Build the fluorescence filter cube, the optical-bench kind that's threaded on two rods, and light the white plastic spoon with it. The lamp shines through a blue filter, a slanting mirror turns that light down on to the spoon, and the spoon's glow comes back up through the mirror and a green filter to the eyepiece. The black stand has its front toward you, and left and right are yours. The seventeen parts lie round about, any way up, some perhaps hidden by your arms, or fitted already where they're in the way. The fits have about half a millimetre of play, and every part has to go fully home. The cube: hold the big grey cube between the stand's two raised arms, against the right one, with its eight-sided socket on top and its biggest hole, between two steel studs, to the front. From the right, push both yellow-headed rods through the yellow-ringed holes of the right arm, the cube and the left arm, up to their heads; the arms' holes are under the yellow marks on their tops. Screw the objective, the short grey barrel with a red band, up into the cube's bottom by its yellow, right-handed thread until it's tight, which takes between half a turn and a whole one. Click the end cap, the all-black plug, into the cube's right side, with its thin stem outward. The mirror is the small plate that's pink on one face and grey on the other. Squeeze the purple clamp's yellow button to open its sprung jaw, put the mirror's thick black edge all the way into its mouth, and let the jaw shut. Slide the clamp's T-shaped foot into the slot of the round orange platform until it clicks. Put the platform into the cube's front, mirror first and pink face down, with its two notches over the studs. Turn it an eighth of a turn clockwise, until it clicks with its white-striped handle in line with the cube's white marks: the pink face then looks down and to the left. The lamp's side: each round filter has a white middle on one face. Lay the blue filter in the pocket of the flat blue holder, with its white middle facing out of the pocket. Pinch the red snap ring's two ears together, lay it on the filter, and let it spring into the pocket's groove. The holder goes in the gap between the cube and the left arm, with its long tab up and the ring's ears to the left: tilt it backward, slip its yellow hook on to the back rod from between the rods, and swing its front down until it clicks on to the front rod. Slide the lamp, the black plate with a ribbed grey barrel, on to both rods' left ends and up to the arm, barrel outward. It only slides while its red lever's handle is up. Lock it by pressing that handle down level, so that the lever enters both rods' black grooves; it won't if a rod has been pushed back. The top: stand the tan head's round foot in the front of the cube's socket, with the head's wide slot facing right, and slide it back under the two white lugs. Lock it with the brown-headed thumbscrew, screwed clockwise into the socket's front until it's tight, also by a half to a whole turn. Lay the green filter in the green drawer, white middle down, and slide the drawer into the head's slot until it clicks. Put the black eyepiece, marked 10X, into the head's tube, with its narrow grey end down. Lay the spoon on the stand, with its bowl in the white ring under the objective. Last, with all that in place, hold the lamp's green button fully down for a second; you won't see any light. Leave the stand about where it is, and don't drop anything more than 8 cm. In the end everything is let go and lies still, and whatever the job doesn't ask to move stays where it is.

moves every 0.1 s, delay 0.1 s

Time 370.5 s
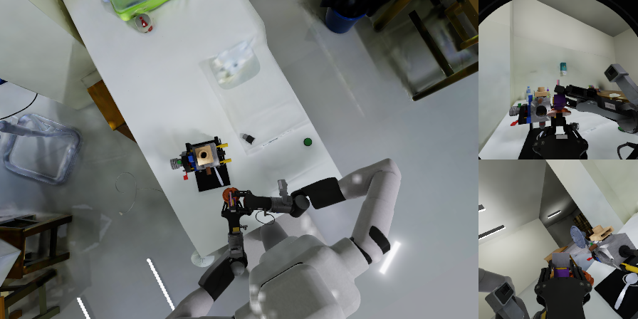C587 R496766228405471508490557582043e626755251 L496784233492481598600503509016e450761123

R501500501500493505490
R503500504500486509490
R501501507502492506490
R499501507
R499500503
R499500503e504504495
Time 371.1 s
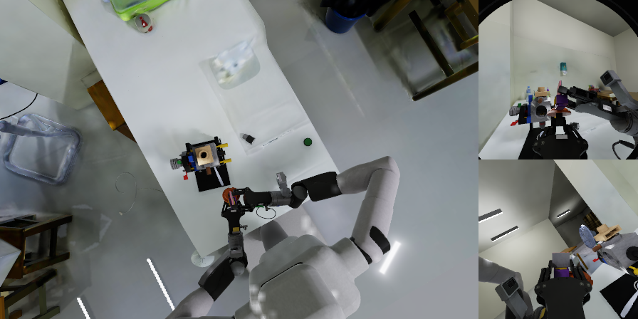C587 R497767229407464497476556580043e625754253 L496784233492481598600503509016e450761123

R499500503e504504494
R500501503
hold
R501500501
R502500500
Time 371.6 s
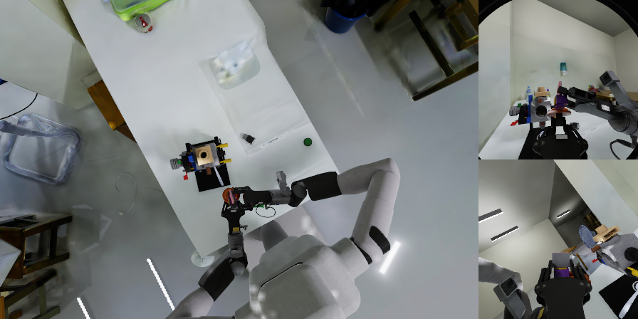C587 R496767230407464497476555580043e626755252 L496784233492481598600503509016e450761123

R502500501500501499490
R502500501
R501500501500504497490e507502494
R500501502500506496490e508503492
R500501502499508495490
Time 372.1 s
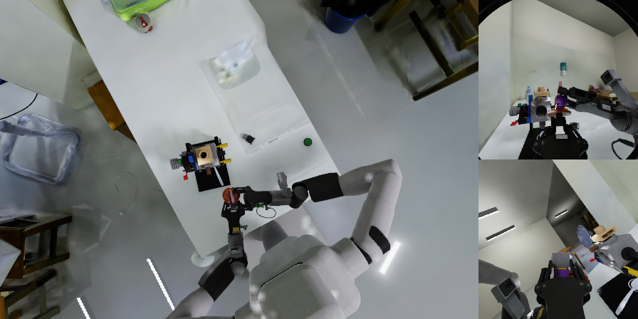C587 R497767231406467500481556581043e627755251 L496784233492481598600503509016e450761123

R498501502500508495490
R499502504500505497490
R499503505
R499504506
R499504507
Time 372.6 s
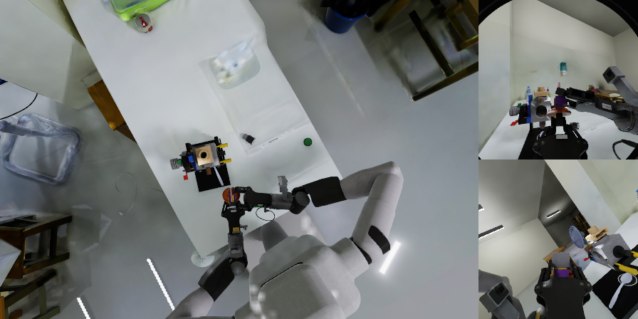C587 R496768232404472509491557582043e628756249 L496784233492481598600503509016e450761123

R499504507
R499504507
R499504508
R499505508
R499504507e502503496
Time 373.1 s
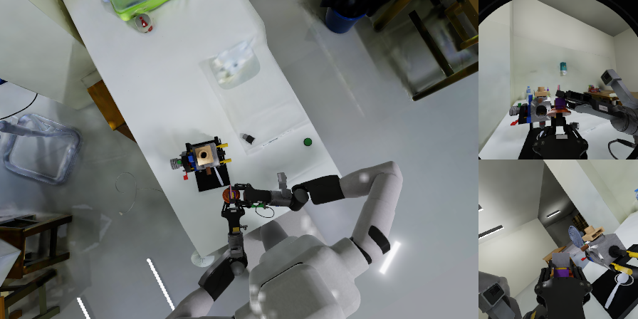C587 R496770235404472509491557582043e628756249 L496784233492481598600503509016e450761123

R499504507e502503496
R499505507
R499505507
R499504507
R499504507
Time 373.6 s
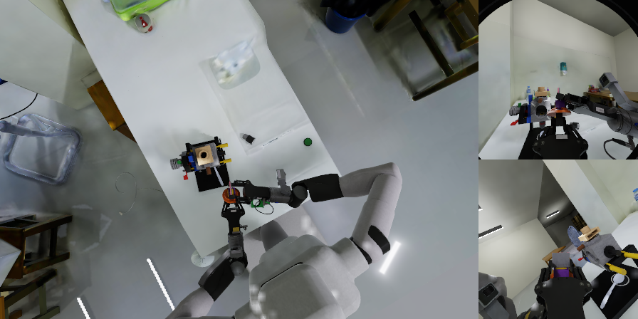C587 R495772238404472509491557582043e628757248 L496784233492481598600503509016e450761123

R499504506
R499503505
R499502504
R500502504
R500502504
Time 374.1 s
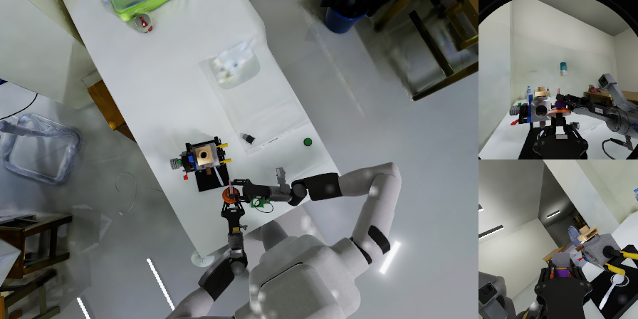C587 R495773239405471508490556582043e627757249 L496784233492481598600503509016e450761123

R500502504
R500502504
R500502504
R500502504
R500500500500500500490
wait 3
R500500500500500500514
R500500501500500500512
R500500501500500500510
L499502500
R500499498 L499502500
R500499498
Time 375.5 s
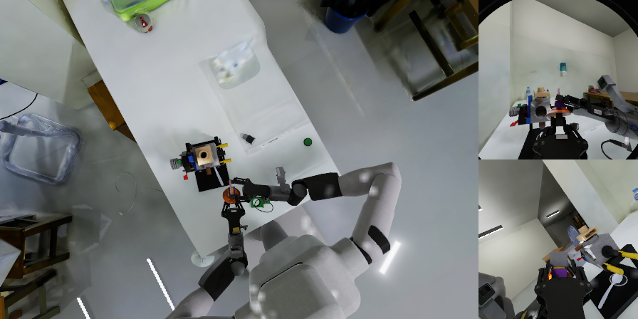C587 R495774239404472508491557582054e628756248 L496784233492481598600503509016e450761123

R500499499
R500498498
R500498498
R514503497
R529507496
R536512495
R525509496
R525509498501499497500
R531510500502497496500e522481494 Le504502494
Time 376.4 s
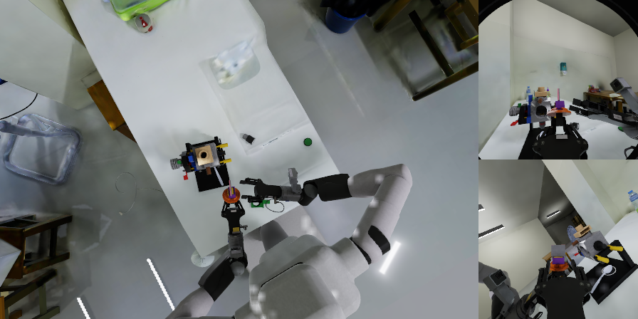C587 R507777239404472508490556582054e635751247 L496784233492481598600503509016e450761123

R532511501502497495500e522480493 Le505502493
R526511507505496490500
R522511512508493486500
R521508517511492485500 L500499498498503494490
R521507518511492485500 L499499496496506487490
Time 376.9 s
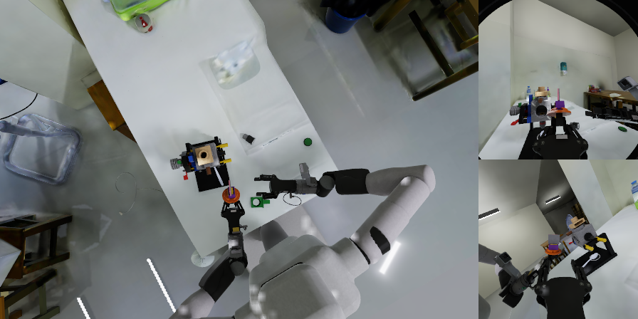C587 R521784242401489497492550586054e644738246 L496785233492482598600501508016e451761121

R521506517511492485500 L498497495495507484490
R520506518511492485500 L498497495495507484490
R520506518510492486500 L498496495495507484490
R520507518510491486500 L498497494495507484490
R520508518511491485500 L498496494495507484490
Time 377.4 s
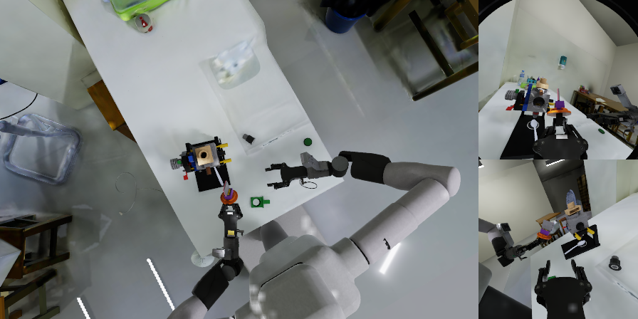C587 R531790250403519483491537592054e650721245 L495785231500493600596472498016e445752119

R520507520511492485500 L498497495495508484490
R520507519511492485500 L498496495495508484490
R520507519511492485500 L497496495495507485490
R519507519510492486500 L497496495495507485490e495479489
R519507519510492485500 L497496495495507484490e497480488
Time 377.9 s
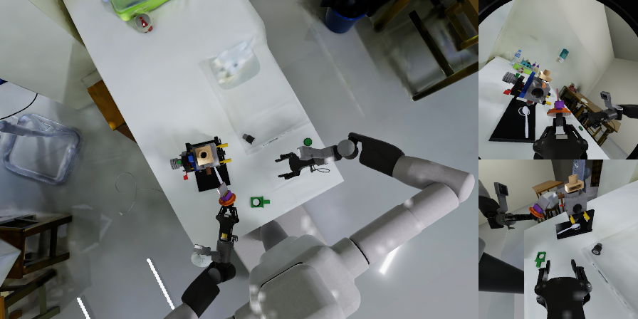C587 R543796259417549475486523596054e652713243 L495785228514502599582444490016e440741116

R519508518510492485500 L496497495495506484490
R519507518510492486500 L497497495495506485490
R519507518510492485500 L497496496495507485490
R518507518510492485500 L497496496495507485490
R517507518509491486500 L496496496495507485490
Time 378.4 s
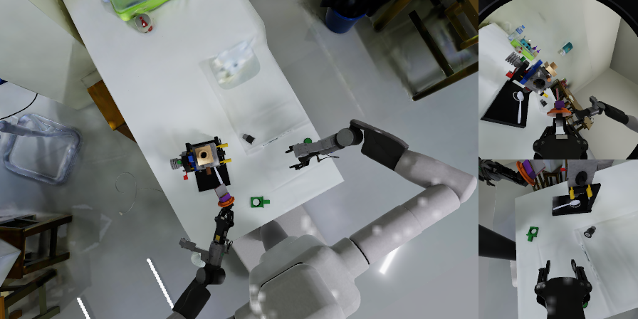C587 R554801268439576476477512597054e652713243 L494784226527506596560421488016e438732111

R517508517509491486500 L496496496495507485490
R517508517510492486500 L495497496495506485490
R517507516509492486500 L495498496495506485490
R517508516509491485500 L494499499495507484490
R516508516509491486500 L492500502495507485490
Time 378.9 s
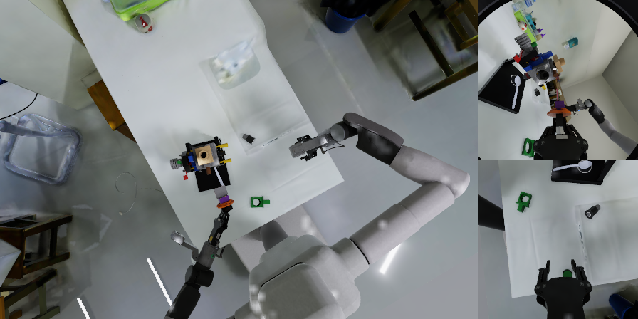C587 R566807277467593483465504593054e650717246 L493783223542506591531405492016e438726109

R515508516509492486500 L486504512495506485490
R516508515509492486500 L482507520495506485490
R507504508505495492500 L487504516498504492490
R504503503502497495500 L489504515500502497490
R505503504502497495500 L491505515499502496490
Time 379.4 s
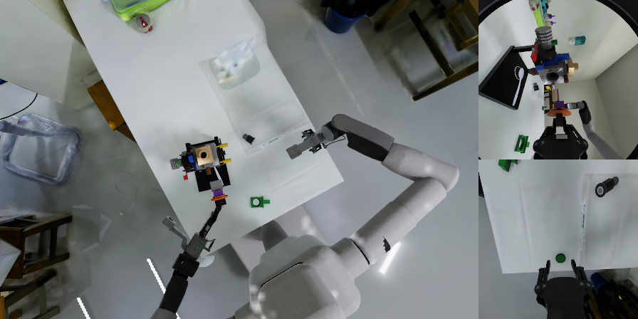C587 R574810285489599494454500589054e647721249 L488786228552503586509400498016e437730113

R505504503502497496500 L490504515500501497490
R504503502502497497500 L491502512500501497490
R503502501501498497500 L493502510
R501501500501498497500 L494501509500500498490
R501502501501498498500 L496501507e502509502
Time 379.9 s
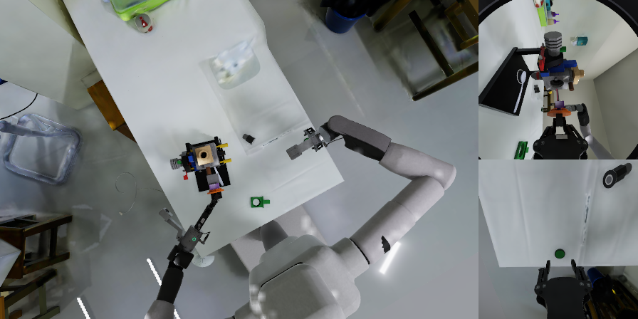C587 R577812287496600498451500587054e646723250 L484788234553501584503400499016e436734117

R501502500501498498500 L496501507500501499490e502508501
R502501500 L497503506499501498490
R502501500500499498500 L496503506
L497501504
L498499503
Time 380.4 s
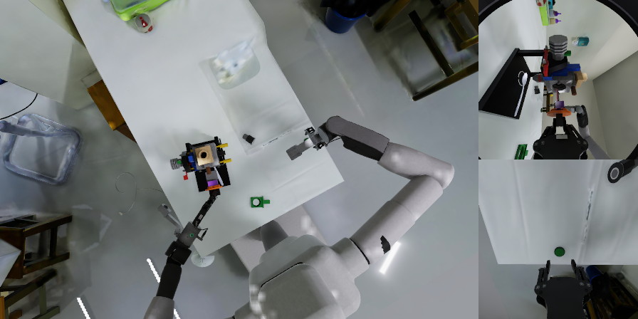C587 R578812288499600500450500586054e645723250 L482790237554500584501400500016e437737119

hold
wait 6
L500500503
L499500506
L499500507500499500490
L498500507
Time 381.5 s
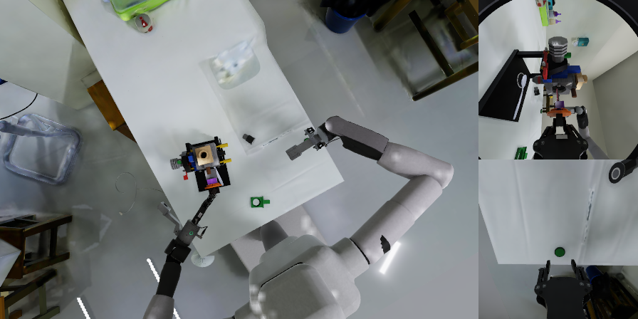C587 R578812288500600499449500586054e645724251 L482790239554500584501400500016e437738120

L499500504
L499500505
L499500506500499501490
L498500507
L499499507
